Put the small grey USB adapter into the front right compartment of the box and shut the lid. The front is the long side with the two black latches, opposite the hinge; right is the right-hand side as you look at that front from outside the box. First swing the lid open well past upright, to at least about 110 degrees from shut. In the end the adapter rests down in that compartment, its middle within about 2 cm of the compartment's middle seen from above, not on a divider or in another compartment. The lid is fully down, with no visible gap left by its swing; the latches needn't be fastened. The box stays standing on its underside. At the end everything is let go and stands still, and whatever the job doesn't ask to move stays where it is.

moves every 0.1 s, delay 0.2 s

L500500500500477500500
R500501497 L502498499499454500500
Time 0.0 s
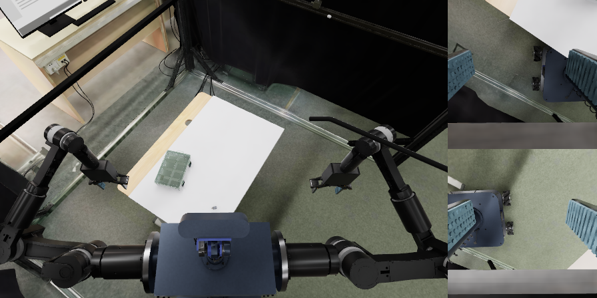C560 R603754347499600499600501497085 L388764356502600499600498508085

R499501497 L502498499499451500500
R499501499 L501499499499452501500
L501499499499452501500
R500501498 L502498499499451500500
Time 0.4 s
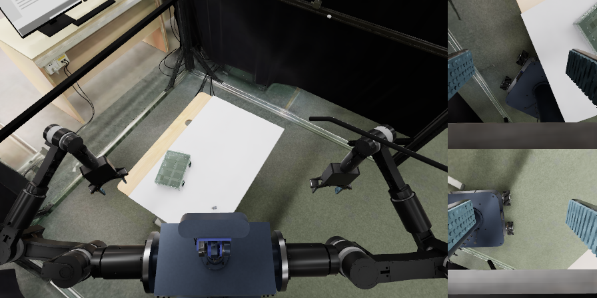C560 R603753347499600499600501497085 L388764356502600499572499570085

L502498499499451500500
L502499499499451500500
L502499498499474500500
L501498498
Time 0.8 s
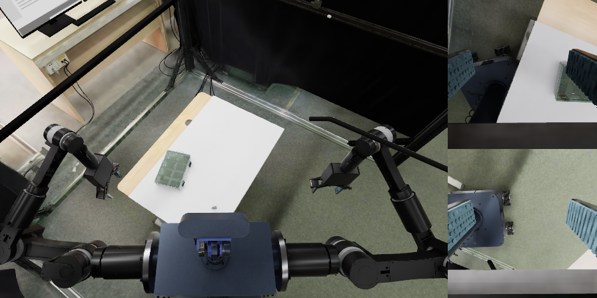C560 R603753347499600499600501497085 L388764356502600499498501600085

L501498499
L502498499
L502499499
L502499499
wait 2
L499500501500499501500
L498502505500497502500
L496505510500495504500
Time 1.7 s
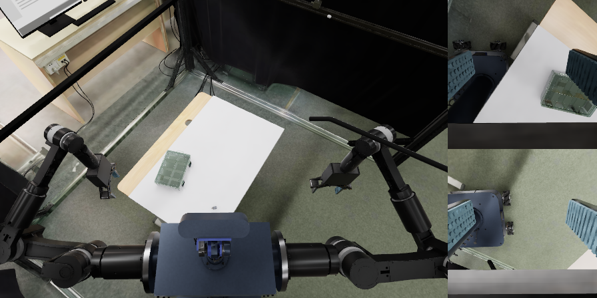C560 R603754347499600499600501497085 L388764356501600499496501600085

L494507515500493507500
L493508519500491509500
L494510524500490511500
L495512527501489512500
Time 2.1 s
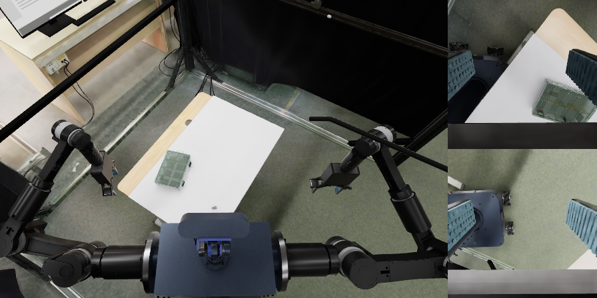C560 R603753347499600499600501497085 L385767363490599498483500599085

L498514530503488513500
L502516533505487514500
L508517534506487514500
L514519535508487514500
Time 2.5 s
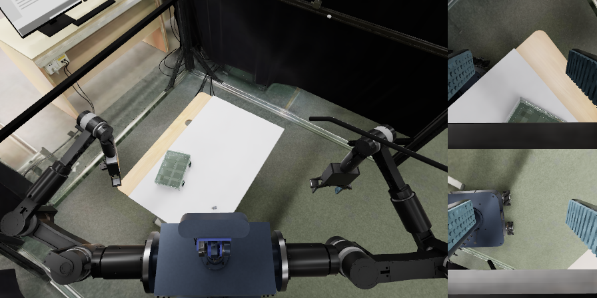C560 R603753347499600499600501497085 L384773377470596499463489592085

L520520534510487514500
L526521532511489513500
L533522529513490512500
L540522526515490511500
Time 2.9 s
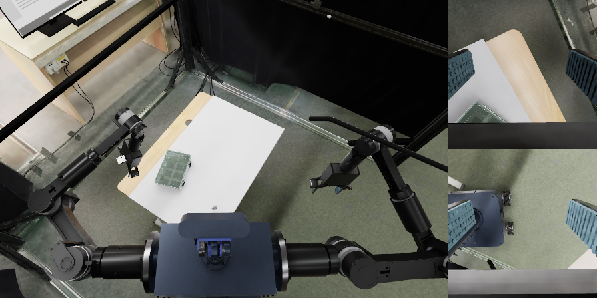C560 R603753347499600499600501497085 L391781390453588505451469581085

L546521521516492509500
L550520516517493507500
L553519511518494505500
L556517505518495503500
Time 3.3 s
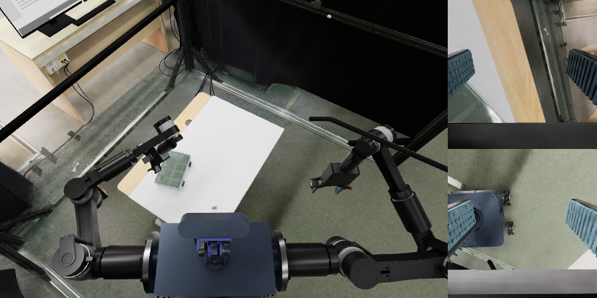C560 R603753347499600499600501497085 L412791401438576520445441559085

L557514500517496502500
L555512495516497500500
L553509492516497499500
L549506490515497498500
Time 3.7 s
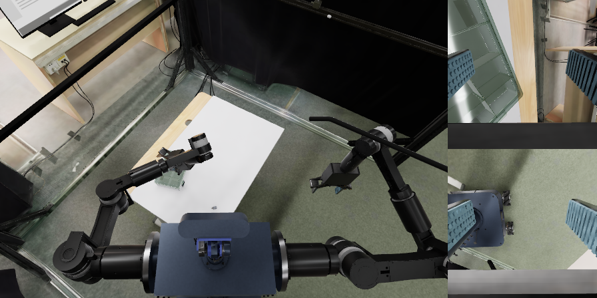C560 R603753347499600499600501497085 L432796401435569532443428539085

L544504488513499497500
L537502489510499497500
L529501490508499497500
L521500492506499498500
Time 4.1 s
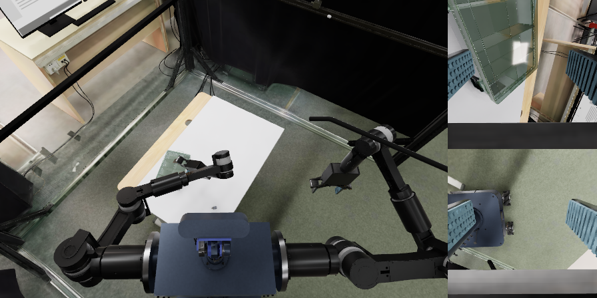C560 R603753347499600499600501497085 L451798397436564543439424522085

L513500495503500499500
L505500498
hold
hold
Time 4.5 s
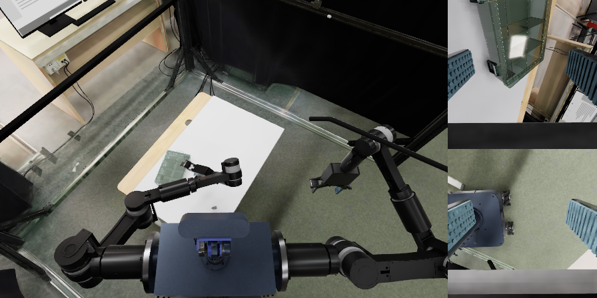C560 R603753347499600499600501497085 L457798395437562546437424517085

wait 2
L498505501500500500460
L495511502500499500460
L495509501500499500466
L496509501500500500486
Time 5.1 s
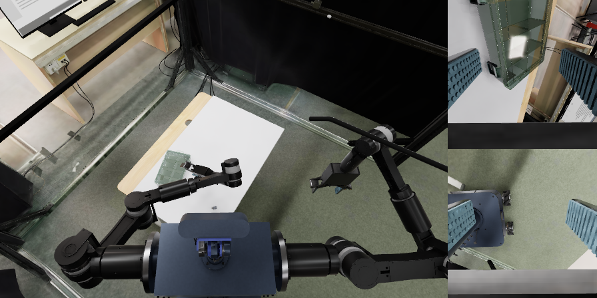C560 R603754347499600499600501497085 L455801395436562546437424516046

L495512502
L497510501
L496510501
L495511502500499500500
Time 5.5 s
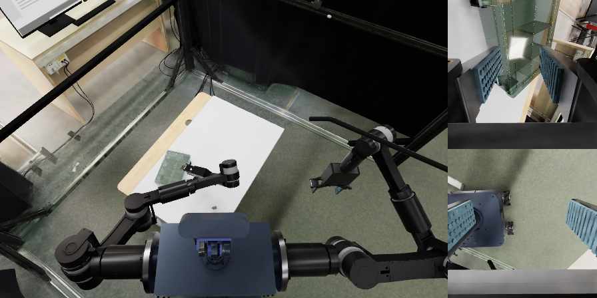C560 R603753347499600499600501497085 L454805396436562546438424516039

L496509502
L497510501
L496512501
L496509501
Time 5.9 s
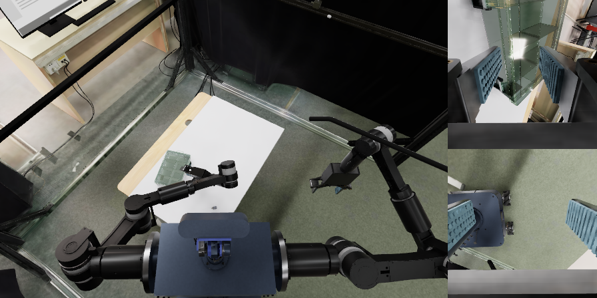C560 R603753347499600499600501497085 L452810396436562545437424516039

L495506501
L493505501
L493502502
L494499502
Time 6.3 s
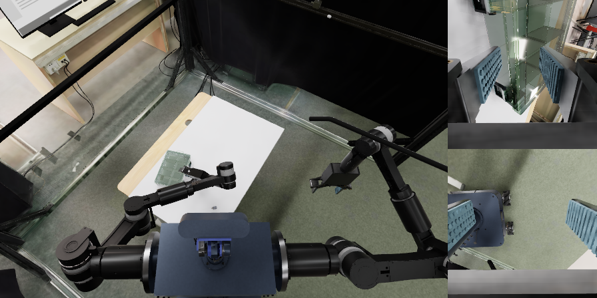C560 R603753347499600499600501497085 L449812397436562545437424516039

L496495501
L498493501
L499492501
L498493501
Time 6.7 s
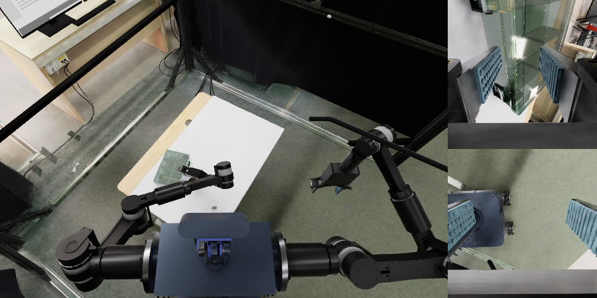C560 R603753347499600499600501497085 L448810398436562546437424515039

L498491501
L498489500
L496485501
L494481502
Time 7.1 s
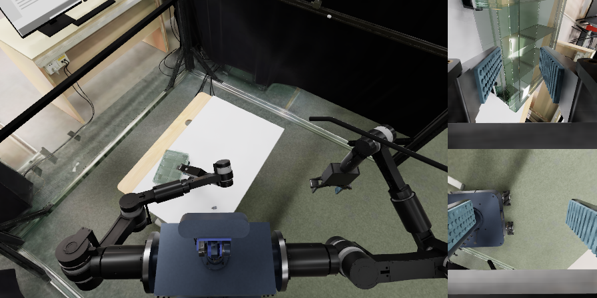C560 R603753347499600499600501497085 L447806398436562546437424515039

L492478502
L491476502
L487476504499500496500
L483476505498500493500
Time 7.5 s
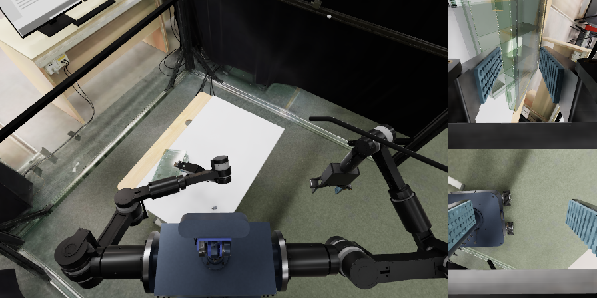C560 R603753347499600499600501497085 L444797399436562546437424515039

L479477506498499492500
L478479506498499491500
L478481506499500492500
L478484506499500493500
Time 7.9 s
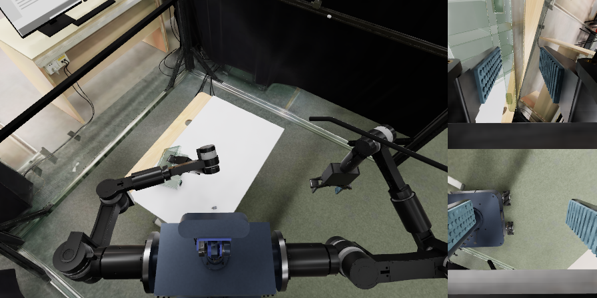C560 R603753347499600499600501497085 L435787400445571543427433518039

L486492504499500496500
L496498502
hold
hold
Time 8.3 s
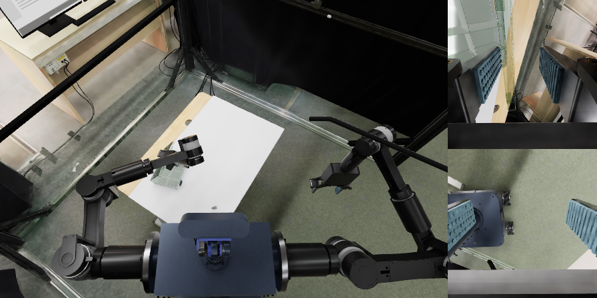C560 R603753347499600499600501497085 L430783402448574543424437517039

hold
L495499501498500494495
L489498502497500488495
L488497503498499490500
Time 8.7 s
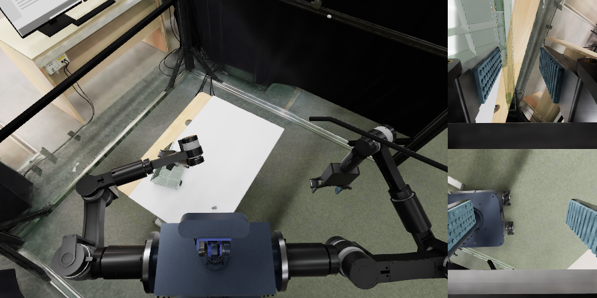C560 R603753347499600499600501497085 L431784401452577542422441520039

L488497504498499490493
L488499503497500487493
L489499502497500489495
L488499503497499488494
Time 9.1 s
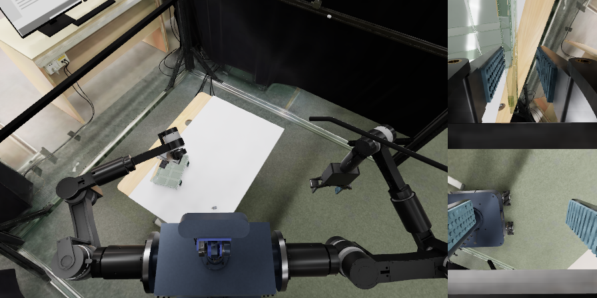C560 R603753347499600499600501497085 L426783403466586539412456521027

L488500503496499485495
L490500502497499490500
L490501502498499490494
L489502502497500486494
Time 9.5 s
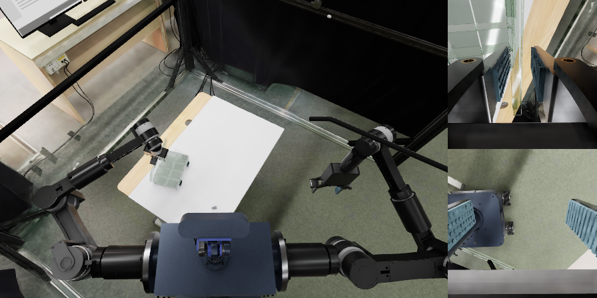C560 R603753347499600499600501497085 L421783404481592534406473521021

L489500503498499490495
L489500503498499491495
L489501503497500489495
L488501503497499489500
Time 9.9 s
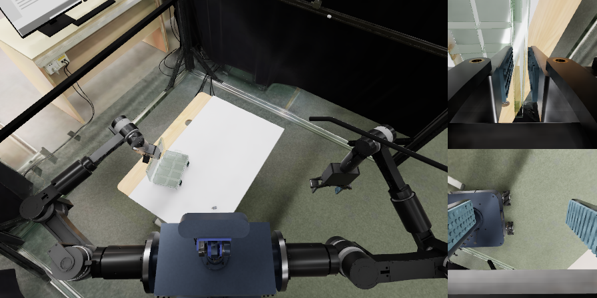C560 R603753347499600499600501497085 L418784404498595531403490524014

L488502503498499489500
L487502503497499489500
L486502503497499489505
L492501501498499493500
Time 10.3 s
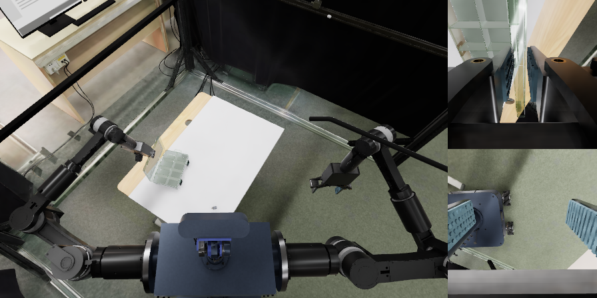C560 R603753347499600499600501497085 L412784406516595527403509524013

L493502501498499494500
L492503502498500492500
L490503502498499491500
L492502502498499493500
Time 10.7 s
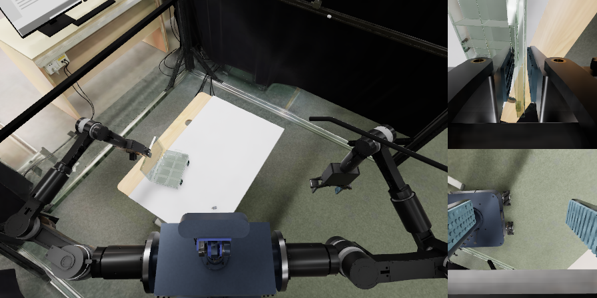C560 R603753347499600499600501497085 L409785407525594525405519523013

L493502502498500494500
L494503501498500493500
L493503501498499494500
L494502501499499495500
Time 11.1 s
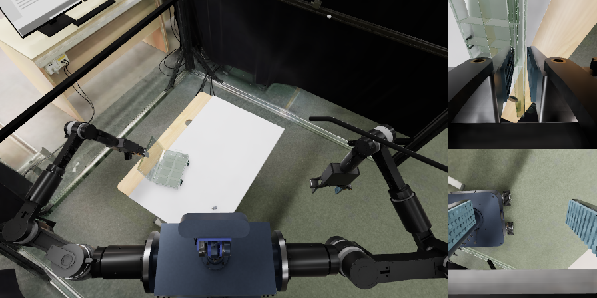C560 R603753347499600499600501497085 L406786408535591523407530522013

L496502501499500495500
L495502501499500496500
L497501500
L498502500499500498500
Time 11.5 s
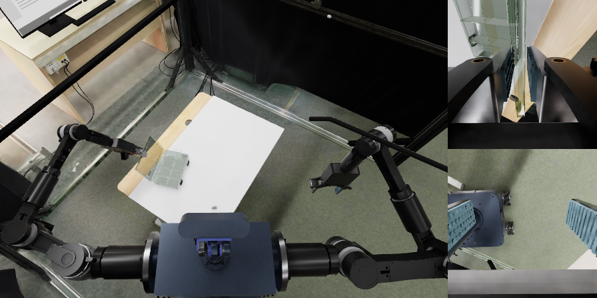C560 R603753347499600499600501497085 L404787408541589521410537521013

L498502501499500496500
L497502501499500496500
L497502500
L498502500499500498500
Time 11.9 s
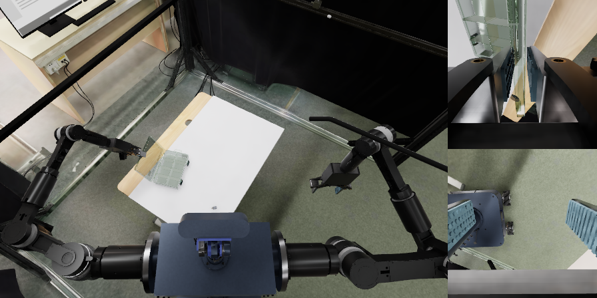C560 R603753347499600499600501497085 L403787408545587520411541521013

L498501501499500497500
L498501501
L498501500500500498500
L498501500
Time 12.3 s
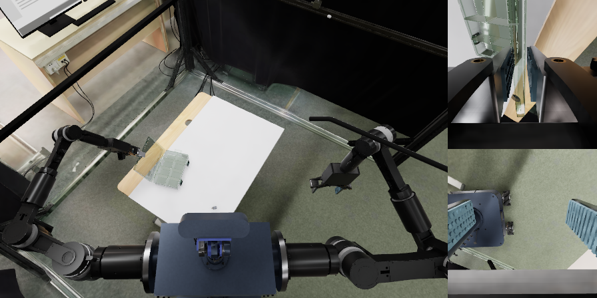C560 R603753347499600499600501497085 L402788408548586520413544521013

L498501500499500498500
L498501500
L498502501499499498500
L499502501
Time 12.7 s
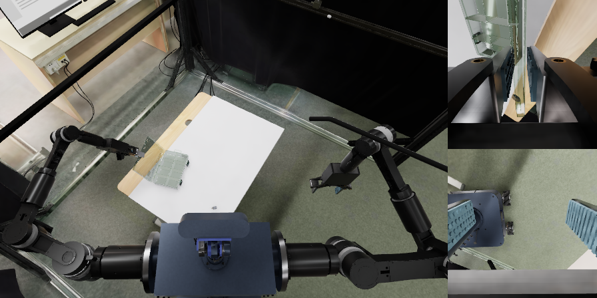C560 R603753347499600499600501497085 L401788409550584519414546521013

L498501500500500498500
L498501500500500497500
hold
hold
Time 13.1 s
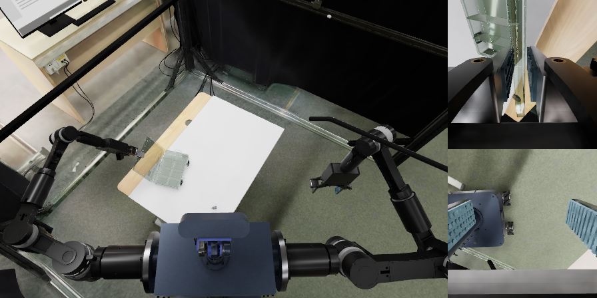C560 R603754347499600499600501497085 L400789409553583519416550520013

hold
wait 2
L505497499501500504500
L509495498502500509500
L510494497502501510500
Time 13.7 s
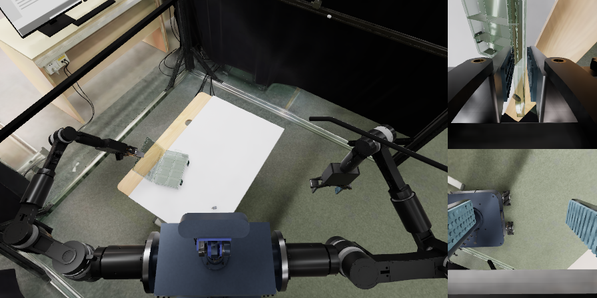C560 R603754347499600499600501497085 L400789409551584519414548520013

L511494497502501510500
L512495498503500511500
L511496498503500510500
L510496498502500509500
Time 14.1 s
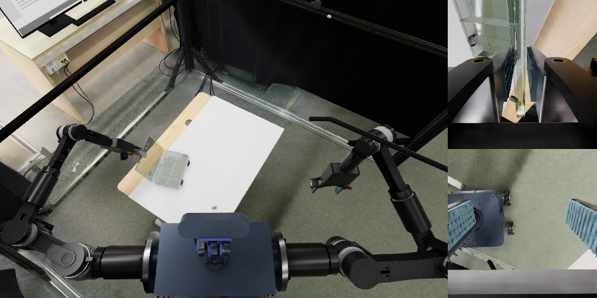C560 R603754347499600499600501497085 L406786407536591522407531521013

L509497498502500508500
L509497498502501507500
L508497498502500507500
L508498498502500506500
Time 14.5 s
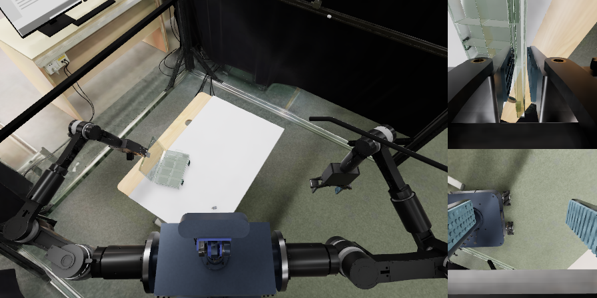C560 R603754347499600499600501497085 L410785406525594525404520522013

L507499498502501506500
L507499498501500505500
L506499499501500505500
L505499499501500504500
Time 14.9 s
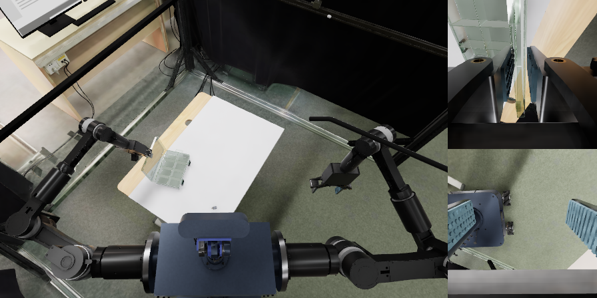C560 R603754347499600499600501497085 L413784406517595527403511523013

L505499499501500504500
L504500499501500503500
L504500499501500503500
L504500499
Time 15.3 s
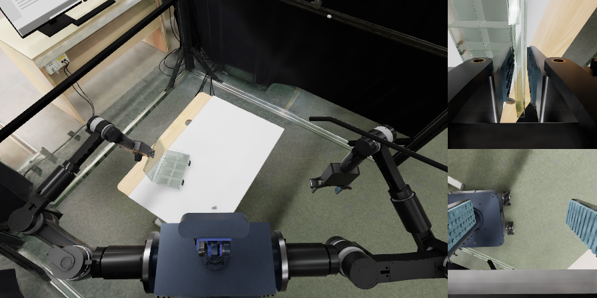C560 R603754347499600499600501497085 L415784405512595528403505523013

L504500499500500502500
L503500499500500503500
L503500499
L502500500501500502500
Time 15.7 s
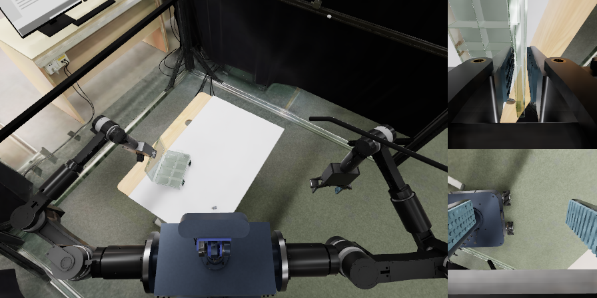C560 R603754347499600499600501497085 L416784405508595529403501523013

L502500500
L502500499500499502500
L502500499
L503500499501500502500
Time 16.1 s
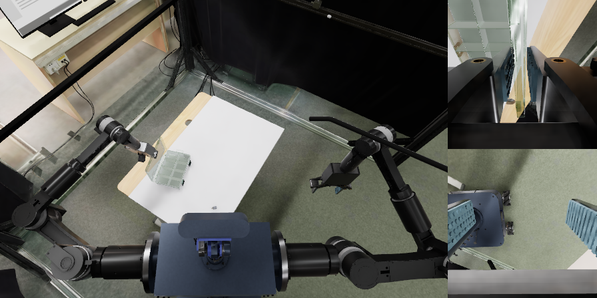C560 R603754347499600499600501497085 L417784405505595529403498523013

L502500499
L502499500500500502500
L502500500
L503500499501500501500
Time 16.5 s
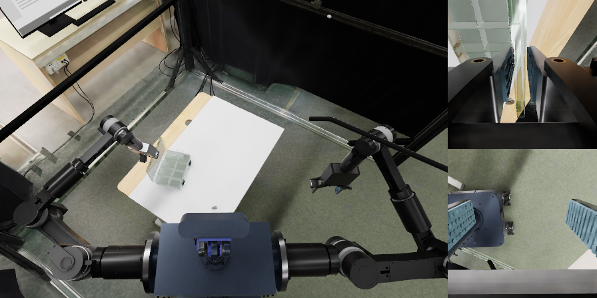C560 R603754347499600499600501497085 L418784405502595530403495523013

L502500499501500502500
L501500500500500501519
L501500500500500500519
L500500500500500500514
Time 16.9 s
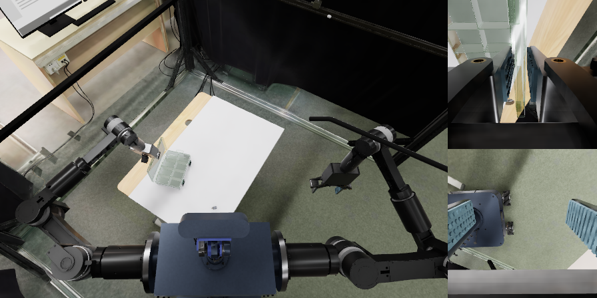C560 R603754347499600499600501497085 L419784404501595531403494523016

hold
hold
hold
hold
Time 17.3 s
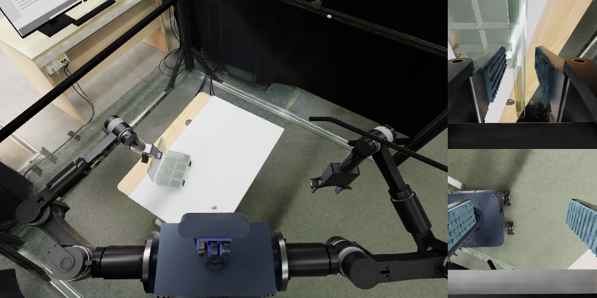C560 R603754347499600499600501497085 L419784404501595531403494523029

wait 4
L500483494
L500466489
L508470493494500501500
L516479497489500503500
L516488499493500502500
L511495500497500501500
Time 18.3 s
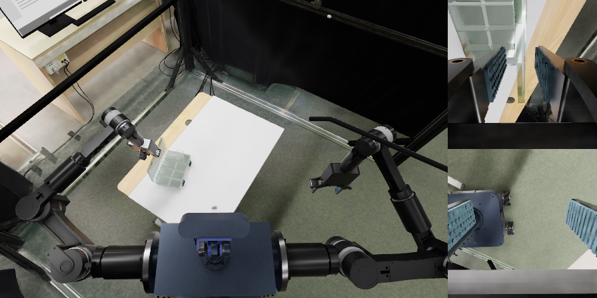C560 R603754347499600499600501497085 L422772402498598522403493523029

L507497501
L506498500499501500500
L505498500498500500500
L505498501
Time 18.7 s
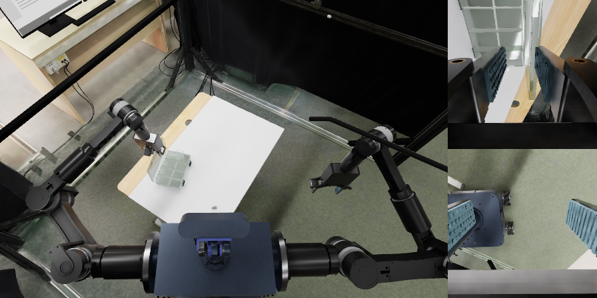C560 R603754347499600499600501497085 L425771402498598519403494524029

L505498500
L504498500499500500500
L503498501
L503499500499501501500
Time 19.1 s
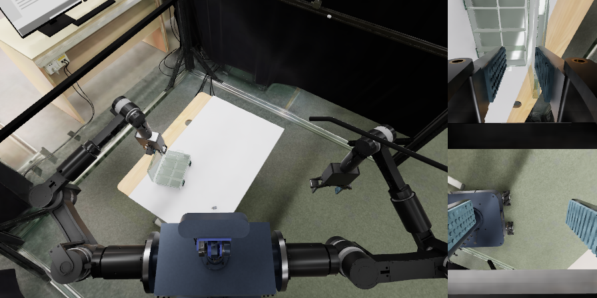C560 R603754347499600499600501497085 L427770402498598517403494523029

L503499500
L503499500
L503499500
L502499500499500500500
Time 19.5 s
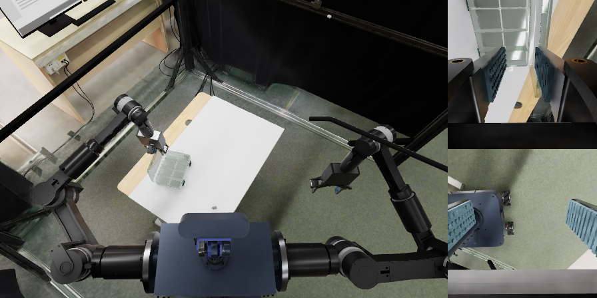C560 R603754347499600499600501497085 L428769402497599516403493524029

L502499500
L503499500
L502499500
L502499500499500500500
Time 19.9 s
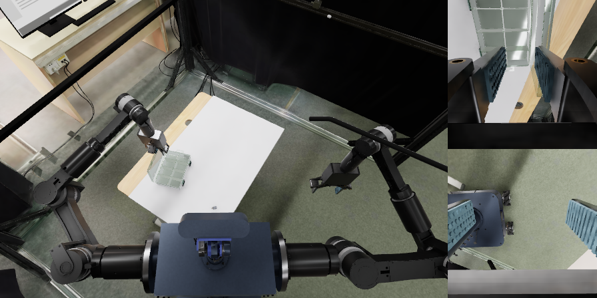C560 R603754347499600499600501497085 L429769402497599516403493524029

L502499500
L503499500
L503499501
L502499500
